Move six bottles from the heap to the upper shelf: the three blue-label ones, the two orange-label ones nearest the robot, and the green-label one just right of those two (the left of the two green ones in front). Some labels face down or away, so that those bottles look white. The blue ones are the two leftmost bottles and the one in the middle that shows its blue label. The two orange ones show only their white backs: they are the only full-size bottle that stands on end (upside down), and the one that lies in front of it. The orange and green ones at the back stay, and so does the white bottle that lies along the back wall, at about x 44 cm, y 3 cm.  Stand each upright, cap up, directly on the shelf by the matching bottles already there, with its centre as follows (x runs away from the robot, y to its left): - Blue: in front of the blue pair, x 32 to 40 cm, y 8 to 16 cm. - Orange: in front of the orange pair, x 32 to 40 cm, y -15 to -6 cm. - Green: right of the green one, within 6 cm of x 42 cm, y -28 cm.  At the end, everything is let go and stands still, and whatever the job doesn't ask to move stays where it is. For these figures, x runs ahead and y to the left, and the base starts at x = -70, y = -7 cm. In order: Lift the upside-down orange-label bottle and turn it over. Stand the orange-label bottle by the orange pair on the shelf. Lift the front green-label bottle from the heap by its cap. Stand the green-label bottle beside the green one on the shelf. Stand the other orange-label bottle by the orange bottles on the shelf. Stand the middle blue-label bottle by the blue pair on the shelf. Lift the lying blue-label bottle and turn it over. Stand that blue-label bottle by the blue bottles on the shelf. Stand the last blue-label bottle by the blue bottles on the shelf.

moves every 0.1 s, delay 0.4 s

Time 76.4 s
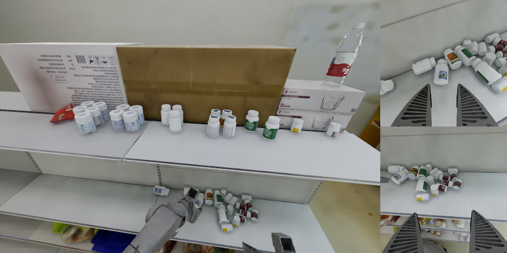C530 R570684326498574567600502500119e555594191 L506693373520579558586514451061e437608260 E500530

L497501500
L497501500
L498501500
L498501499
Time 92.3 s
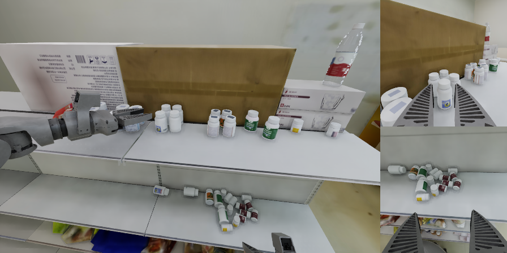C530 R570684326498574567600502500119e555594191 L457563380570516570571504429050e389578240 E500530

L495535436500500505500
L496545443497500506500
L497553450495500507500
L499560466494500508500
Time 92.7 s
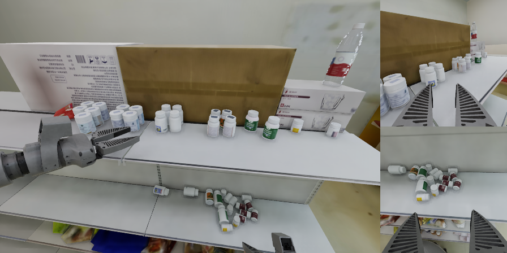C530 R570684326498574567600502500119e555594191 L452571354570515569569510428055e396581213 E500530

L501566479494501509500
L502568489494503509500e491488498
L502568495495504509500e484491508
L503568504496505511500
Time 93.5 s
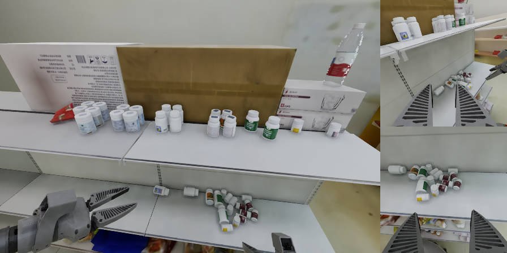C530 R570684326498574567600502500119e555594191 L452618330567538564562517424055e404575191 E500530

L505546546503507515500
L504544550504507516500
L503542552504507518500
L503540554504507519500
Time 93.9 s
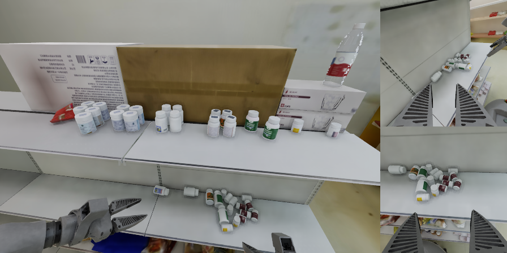C530 R570684326498574567600502500119e555594191 L455644339564552557552526418055e398580207 E500530

L501539557504507519500
L500536560503507521500
L500533563502507523500
L502529564502507525500
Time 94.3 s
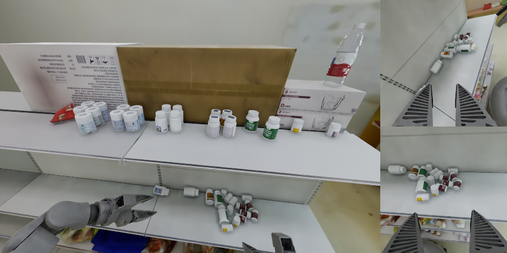C530 R570684326498574567600502500119e555594191 L459666357556565552534538414055e396587231 E500530

L503527563501508526500
L504520556501507524500
L505514551502505522500
L505510536502504517500
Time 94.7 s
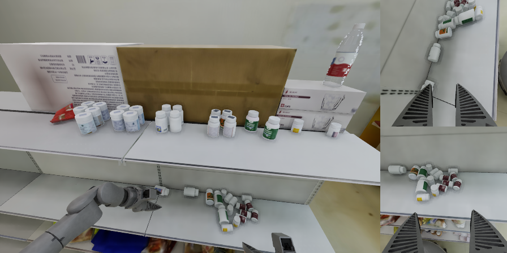C530 R570684326498574567600502500119e555594191 L460685377538580547510547412055e402590259 E500530

L506505525501503512500
L503502513501501506500
L503499506
hold
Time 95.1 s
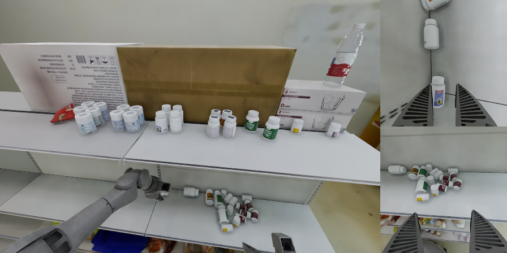C530 R570684326498574567600502500119e555594191 L461697396513589545485546413055e416589284 E500530

hold
hold
L501510503
L503520507500501500500
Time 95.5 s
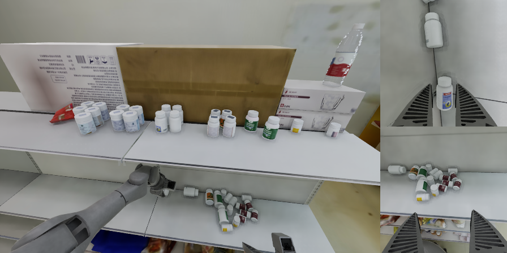C530 R570684326498574567600502500119e555594191 L462697400507589545480546413055e423587291 E500530

L506524509
L507522510
L506515508
L506510506
L504505503
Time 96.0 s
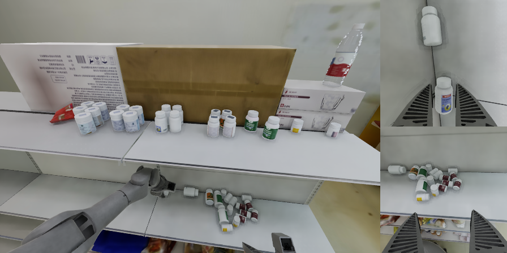C530 R570684326498574567600502500119e555594191 L462703403506589546480546414055e426587293 E500530

L504501501
L503500500
L503500499
L503501499
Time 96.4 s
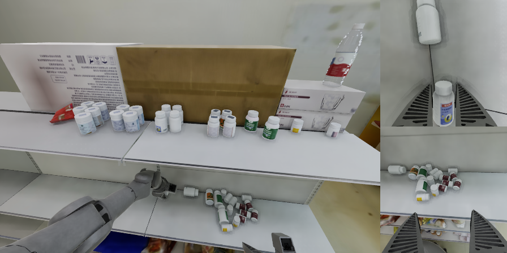C530 R570684326498574567600502500119e555594191 L462709406506589546479546414055e434583300 E500530

L503501498
L502500499
hold
L499501498
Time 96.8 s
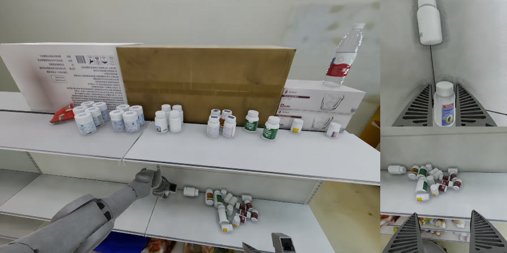C530 R570684326498574567600502500119e555594191 L463709406507589546479546414055e435583300 E500530

L499501498
hold
hold
hold
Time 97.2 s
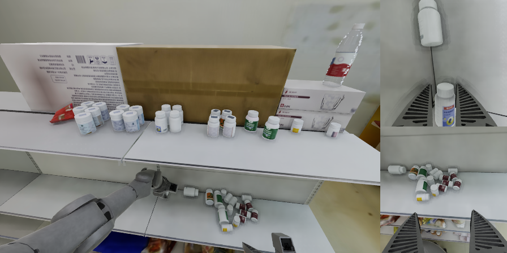C530 R570684326498574567600502500119e555594191 L464709406507589546479546414055e435583300 E500530

hold
L500500500499500500460
L500500500499500500460
L502499501500501500464
L502500501500501500464
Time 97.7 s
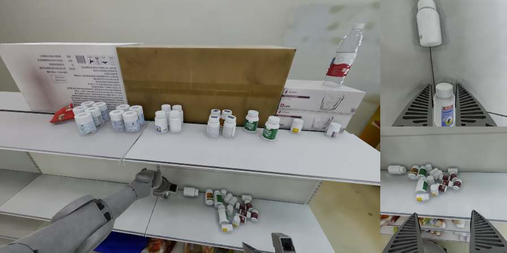C530 R570684326498574567600502500119e555594191 L464709406507589546479546414055e435583300 E500530

L501500501500500500464
L500491500
L499482499
L494474492501500500490
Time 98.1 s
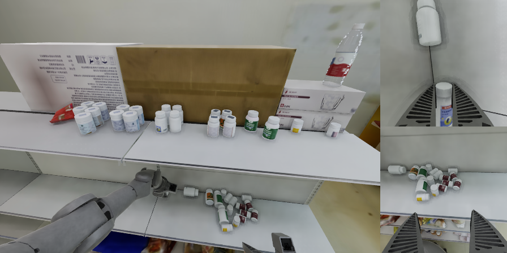C530 R570684326498574567600502500119e555594191 L463709406507589545479545413037e435583300 E500530

L493468487502499500490
L494466473503498492490
L496465461505497484490
L495469445502497479490
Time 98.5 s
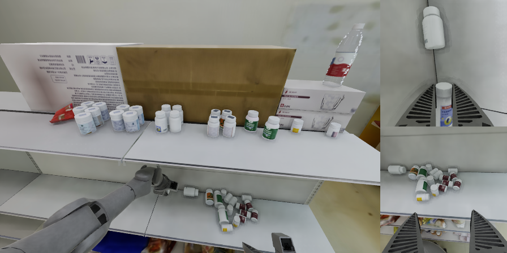C530 R570684326498574567600502500119e555594191 L465703405508589545479546414037e430585296 E500530

L499471436498497476490
L501469435496497476490
L503470434495497476490
L504470434493496476490
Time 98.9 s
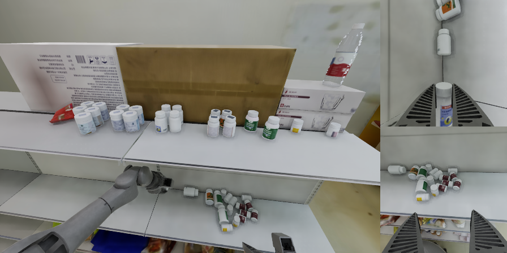C530 R570684326498574567600502500119e555594191 L465686396522583551491554416037e412590277 E500530

L505470434492496477490
L506469435492496478490e487485440
L506468436491495478490e492484441
L504464440491495479490
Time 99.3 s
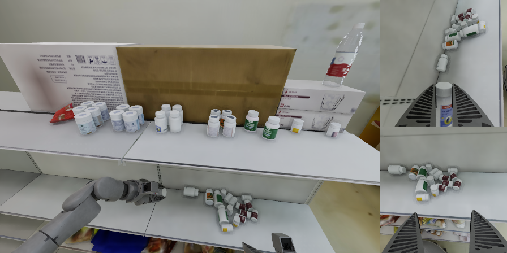C530 R570684326498574567600502500119e555594191 L466668373548571551517549415037e398588250 E500530

L506461441491495479490
L506456447491495480490
L505452453491495481490
L505445466494496483490
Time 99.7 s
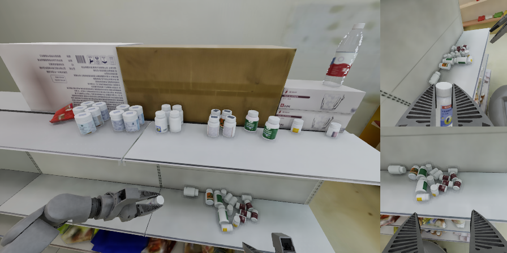C530 R570684326498574567600502500119e555594191 L467650350566557549537532413037e393583226 E500530

L506441477496496484490
L505437488498496485490
L505436494499497486490
L504435500500499486490e500495495
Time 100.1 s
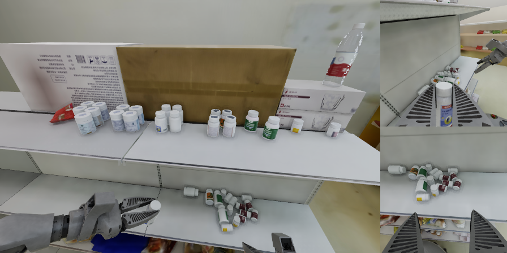C530 R570684326498574567600502500119e555594191 L469628332577541549549511414037e396578206 E500530

L504434503501500487490e497497501
L502435509503500488490
L501434512505501488490
L500440524506499491490
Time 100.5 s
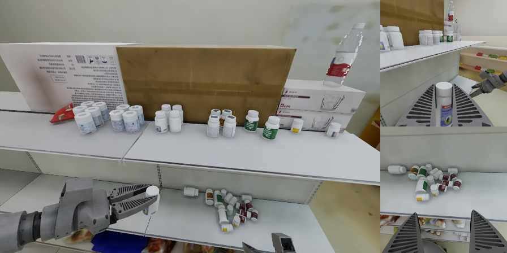C530 R570684326498574567600502500119e555594190 L472601327582524552554498416037e399575197 E500530

L501448533506497493490
L502464549506495496490
L503479563505492499490
L502491569503490503490
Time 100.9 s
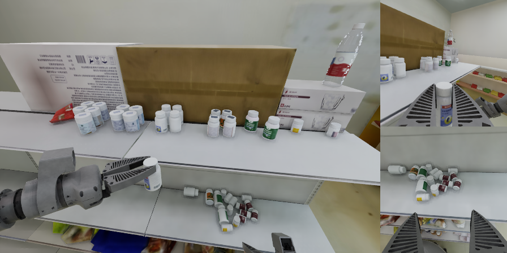C530 R570684326498574567600502500119e555594190 L473573330586506551552492415037e398577202 E500530

L501499570502490505490
L500503562502491505490
L498503554502491504490e500506540
L497502540501493503490e502506529
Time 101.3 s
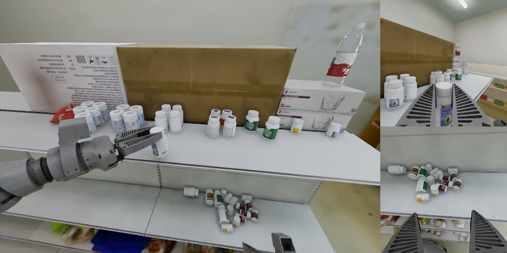C530 R570684326498574567600502500119e555594191 L476562351581499558558494419037e394582218 E500530

L497500529501495502490
L497500517501497501490
L496499507
L496500504
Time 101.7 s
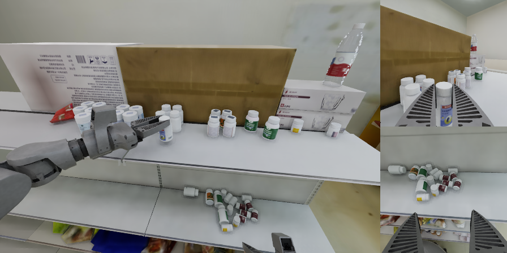C530 R570684326498574567600502500119e555594191 L477564374574503567567499426037e392584235 E500530

L497500503
L497500503
L496500503
L497500502
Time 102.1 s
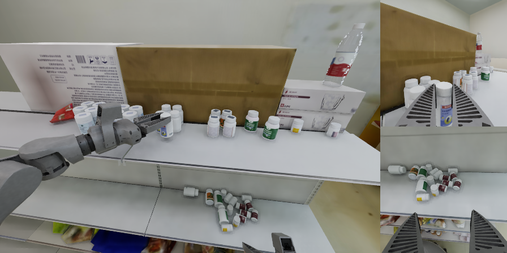C530 R570684326498574567600502500119e555594191 L477564379572504569569500428037e393585240 E500530

L498500502
hold
hold
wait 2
L504504503500500500506
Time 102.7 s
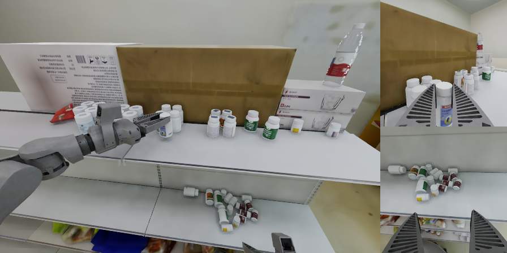C530 R570684326498574567600502500119e555594191 L476565379571504570570500429037e393585240 E500530

L508509507
L507509506
L503508504
L501505502
hold
L501500499500500500515
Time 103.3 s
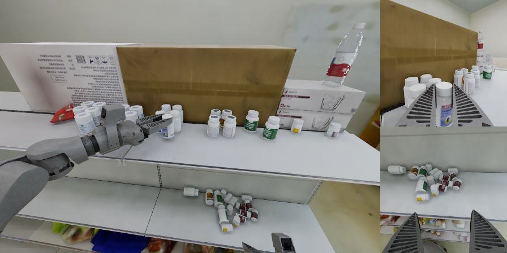C530 R570684326498574567600502500119e555594191 L478567381571504570570500429037e393585241 E500530

L501500499500500500515
L501501499500500500509
hold
hold
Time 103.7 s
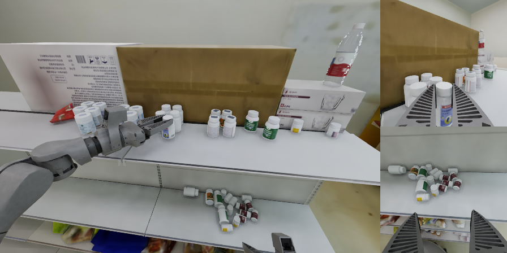C530 R570684326498574567600502500119e555594191 L478568382571504570570500429039e394586242 E500530

hold
hold
hold
hold
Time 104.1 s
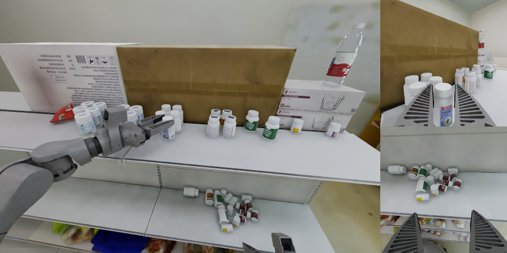C530 R570684326498574567600502500119e555594191 L478569382571504570570500429050e394586240 E500530

hold
L491497491
L482494483
L473491469
L466488460
L469489461
L473490466
L480492475
L487494481
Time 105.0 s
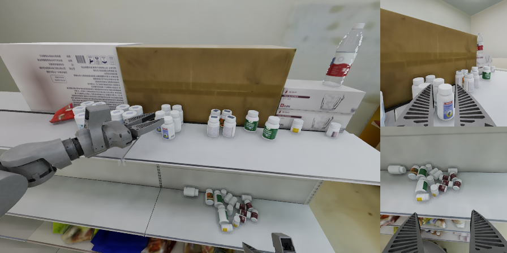C530 R570684326498574567600502500119e555594191 L468563373570502571571502430050e392584232 E500530

L494497489
L500501496
L502501498
L502501498
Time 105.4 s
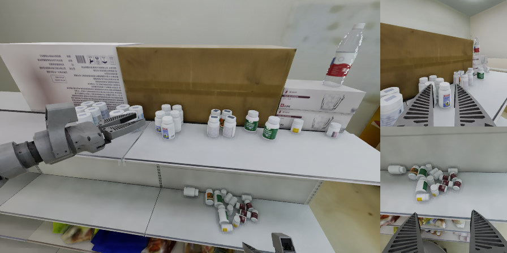C530 R570684326498574567600502500119e555594191 L457557362570503571571501430050e392580220 E500530

L501501498
L501501498
hold
hold
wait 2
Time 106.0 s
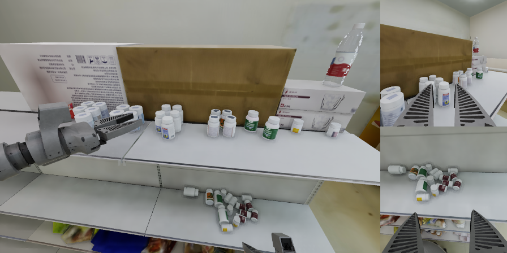C530 R570684326498574567600502500119e555594191 L456557360571503571571501429050e392580218 E500530

hold
hold
hold
hold
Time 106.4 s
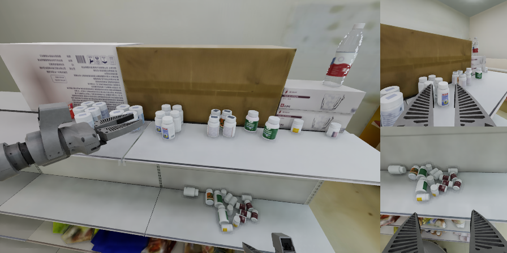C530 R570684326498574567600502500119e555594191 L456557360571503570570501429050e392580218 E500530

hold
hold
hold
hold
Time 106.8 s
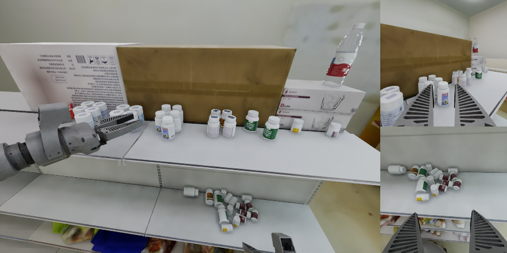C530 R570684326498574567600502500119e555594191 L456557360571503570570501429050e392580218 E500530

hold
hold
hold
hold
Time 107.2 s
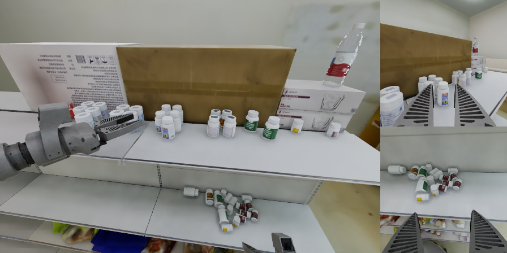C530 R570684326498574567600502500119e555594191 L456557360571503570570500429050e392580218 E500530

done
